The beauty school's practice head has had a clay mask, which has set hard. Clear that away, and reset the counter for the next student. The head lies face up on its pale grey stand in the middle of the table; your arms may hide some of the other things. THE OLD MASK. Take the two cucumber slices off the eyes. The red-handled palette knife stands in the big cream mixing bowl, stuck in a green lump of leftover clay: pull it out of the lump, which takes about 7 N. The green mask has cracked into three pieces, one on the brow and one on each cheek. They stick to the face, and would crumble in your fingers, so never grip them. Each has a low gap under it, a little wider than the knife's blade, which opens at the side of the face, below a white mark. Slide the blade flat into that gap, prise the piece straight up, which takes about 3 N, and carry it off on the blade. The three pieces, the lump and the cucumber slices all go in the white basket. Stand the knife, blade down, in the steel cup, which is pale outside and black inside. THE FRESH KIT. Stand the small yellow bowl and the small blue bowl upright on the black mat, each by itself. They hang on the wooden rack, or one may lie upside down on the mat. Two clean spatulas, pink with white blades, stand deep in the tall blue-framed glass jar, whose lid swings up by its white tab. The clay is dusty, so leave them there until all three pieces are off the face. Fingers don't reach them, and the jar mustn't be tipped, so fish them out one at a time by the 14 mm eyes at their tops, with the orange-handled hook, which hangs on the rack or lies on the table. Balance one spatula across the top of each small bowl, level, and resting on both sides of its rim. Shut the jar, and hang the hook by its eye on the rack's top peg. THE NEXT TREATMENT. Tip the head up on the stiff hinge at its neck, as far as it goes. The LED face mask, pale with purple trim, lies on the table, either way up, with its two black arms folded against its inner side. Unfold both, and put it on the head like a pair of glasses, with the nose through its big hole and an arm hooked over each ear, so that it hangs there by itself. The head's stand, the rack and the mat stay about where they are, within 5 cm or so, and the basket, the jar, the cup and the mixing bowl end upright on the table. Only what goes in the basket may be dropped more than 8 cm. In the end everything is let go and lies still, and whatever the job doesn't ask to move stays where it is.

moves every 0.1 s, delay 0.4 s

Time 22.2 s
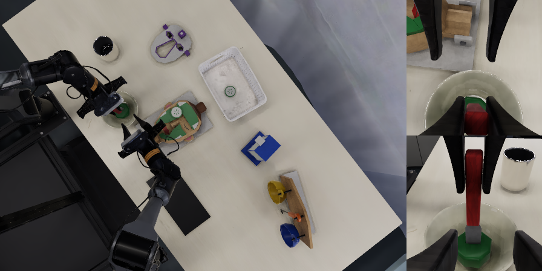C587 R449761274443540572578499563040 L440757278532587462423500436013

R497503497
R498503497
R499503498
R499503499
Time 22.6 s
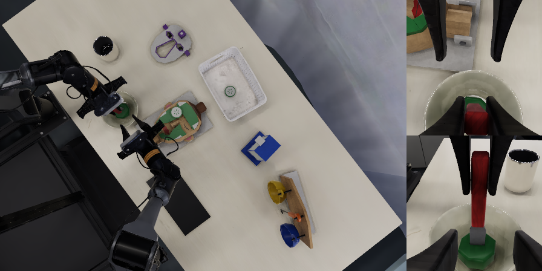C587 R448761274442539571577500564040 L440757278532587462423500436013

R500502500
R500502500
hold
hold
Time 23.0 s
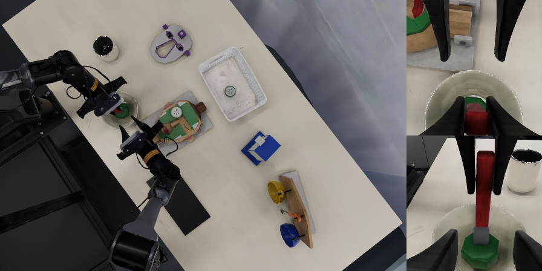C587 R448761273441539570576500564040 L440757278532587462423500436013

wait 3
L500500500501499500540
L500500500501499500540
L501499500501500499537
L503498501501501498517
L503498501501501498505
L502498501
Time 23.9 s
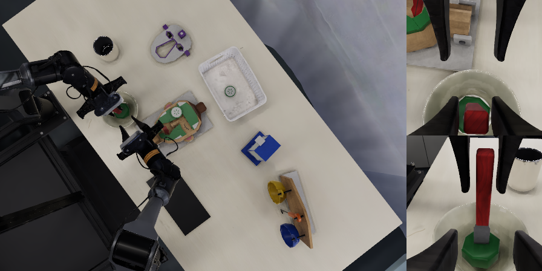C587 R448761273441540570576501564040 L439757278531587462424498434042

L502498501
L502498501
L502498501
L502498501
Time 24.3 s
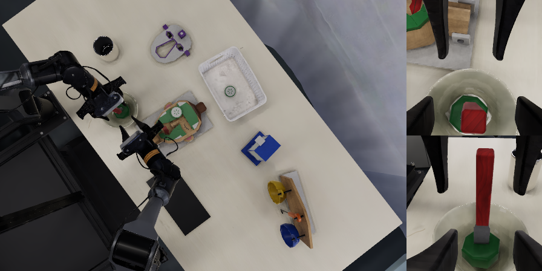C587 R448761273441540570576501564040 L439757278531587462425498434059

L500489503501499498500
L498480505502499497500
R492505509500501499500 L495473508503498496500
R483510518 L491472510503497497500
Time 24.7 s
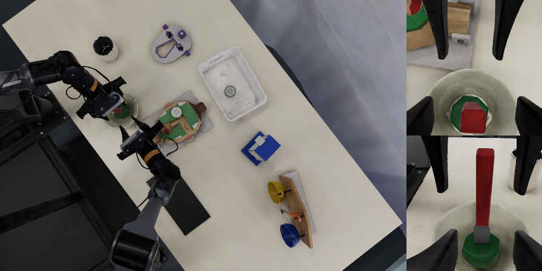C587 R448761273441540570576501564040 L439757278531587462424498435060

R481512524501502499500 L485476514504493494500
R484510527503502498500 L481481518505491491500
R490507524503502498500 L478487520506489490500
R494505521502502498500 L479493518506491491500
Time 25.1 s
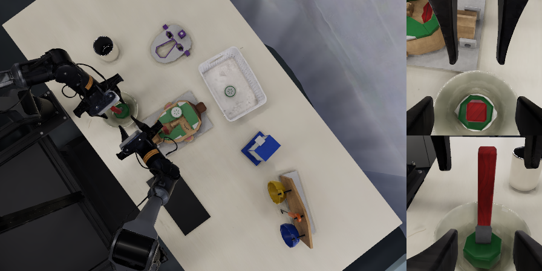C587 R445763274440540569576502565040 L439750280537586465425505434060

R496503517 L482496515505492493500
R499501512 L489498509502495495500
R501499508 L492498507501496496500
R503498506 L493498506501496496500
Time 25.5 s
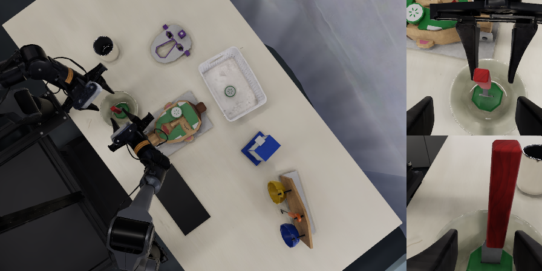C587 R439767281440540569576501565040 L433743286550583475434518427060

R503497506 L493498506501496496500
R503497506 L493499505501496496500
R503497505 L493499504500497496500
R503498504 L493499504500497497500
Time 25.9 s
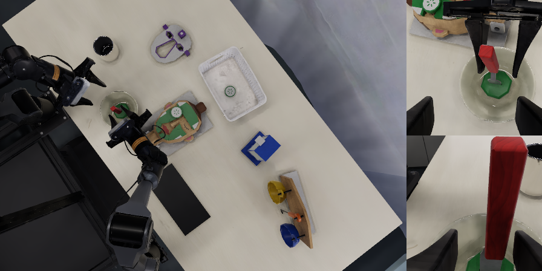C587 R437768282440540569576501565040 L430742289556581481438525425060

R502498502 L493499503500497497500
R501499501 L495500501
L497502498
L498502497
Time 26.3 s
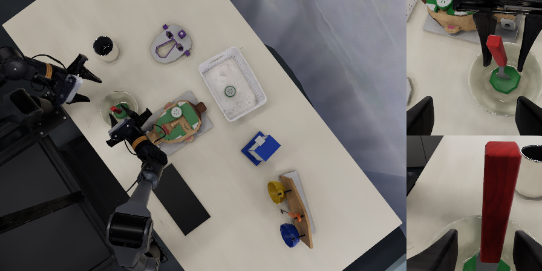C587 R438768283441540570577500564040 L427740292561578487444531424060

L499503497
L499503497
L499502497
L499502498
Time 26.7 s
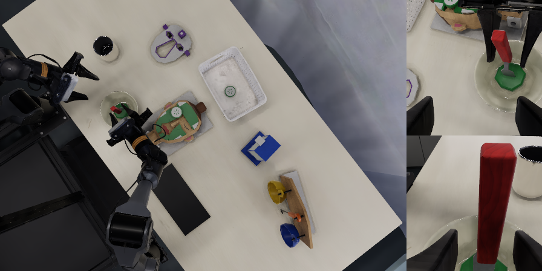C587 R438768284442540571577500564040 L426740293563577488445533423060

hold
hold
hold
hold
hold
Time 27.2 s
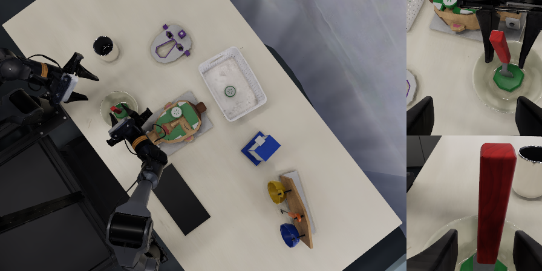C587 R438768284442540571577500564040 L426740293563577488446532423060

R500499500500500500460 L500500500500500500515
R500499500500500500460 L500500500500500500515
R500499500500500500475 L500500500500500500508
R500499500500500500487
R500499500500500500487
R500500500500500500487
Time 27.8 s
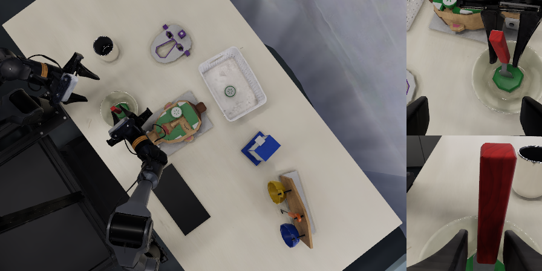C587 R438768284442540571577500564013 L426740293563577488446532422074

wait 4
R500488500
R500477500
R500465500
R499457500
R502455502502501501490
R505456504502503501490
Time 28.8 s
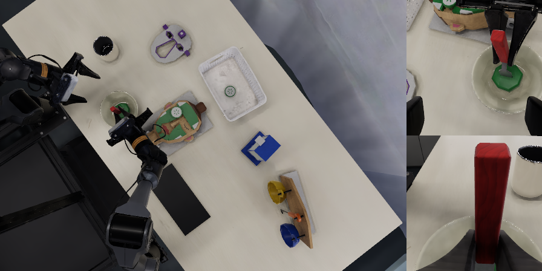C587 R439766284443541571577500563013 L426740293563577488446532422075

R514461509503508502490
R522465513504512502490
R530470517505516503490
R535473519506519504490
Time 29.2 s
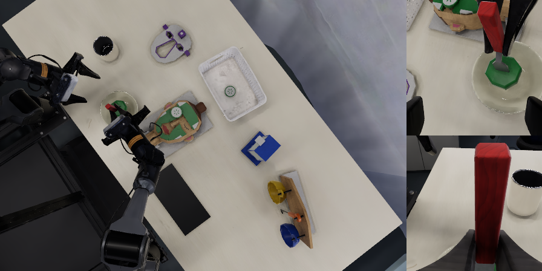C587 R439752284443540572578499562013 L426740293563577488446532422075

R538475518506520504490 L508498489500502498500
R540476516506521504490 L516497478499503497500
R542477513505521504490 L521496470498503496500
R543478511505521504490 L523494470499502495500
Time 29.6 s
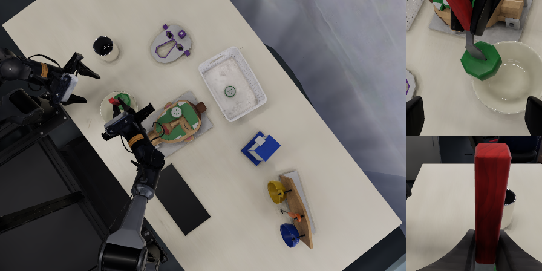C587 R447743288454536581587499550013 L426740293563577488446532422075

R544480507504521504490 L524494472500502495500
R545481505503521504490 L524494473500502494500
R546483501502522506490 L525494473500502494500
R546485498501522506490 L526493472500502494500
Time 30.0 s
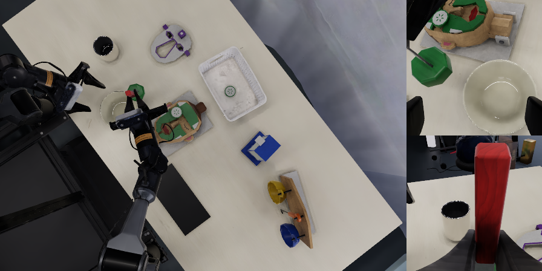C587 R460738292473531591596501528013 L431739283564574481442531425075

R545487495500522508490 L527494472500502494500
R545490492499522509490 L528491472500502493500
R541494488498521511490 L530489472500502492500
R537496486497520513490 L530488470499503492500
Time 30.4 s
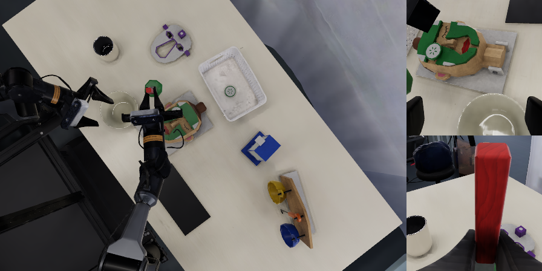C587 R475734292495529596600506503013 L438738272567571477440534427075

R529498484497518515490 L522489481500502494500
R524501483496516517490 L515491491500500495500
R518502482496515518490 L509491498501499496500
R515504481496514519490 L507492499501500497500
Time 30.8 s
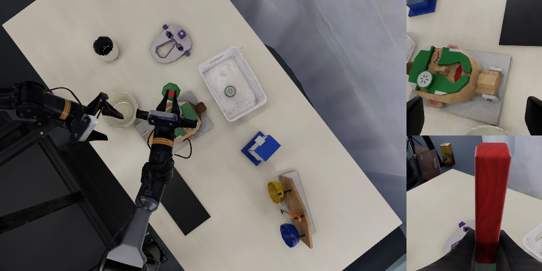C587 R487734288513533594597516481013 L444738263568568474439535429075

R513504481496514520490 L507493500501500497500
R512505480496515521490 L507493500501500497500
R510505479497515521490 L505495500
R510504479497516520490 L503496500
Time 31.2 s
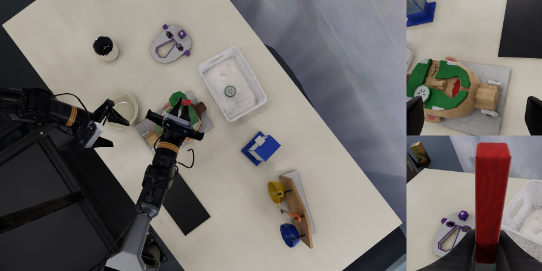C587 R494737281524544587586533460013 L447738260569567473439535429075

R508503479497516519490 L502498500
R507504477497516519490
R503504478497515519490
R500504479497514520490
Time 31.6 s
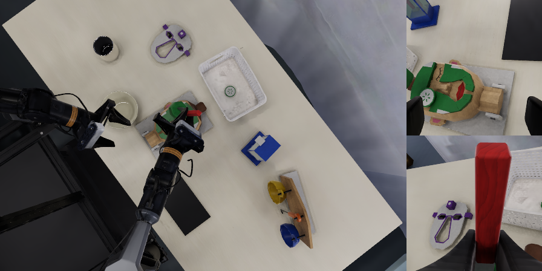C587 R496740274526554580570547446013 L448736259570566474439537430075

R492504481497512522490
R486503482498509523490
R484502484499509523490
R485502485499510523490
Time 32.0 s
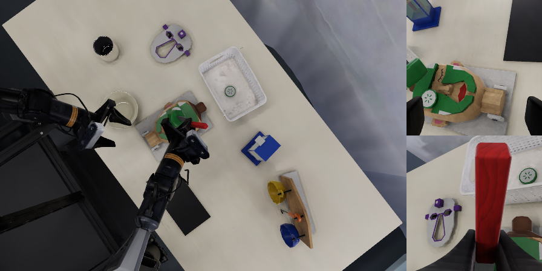C587 R497742266527563573548557433013 L449736259571566474439537430075

R486504484498510523490
R486505483497511523490
R485505483497511523490
R484506483497511523490
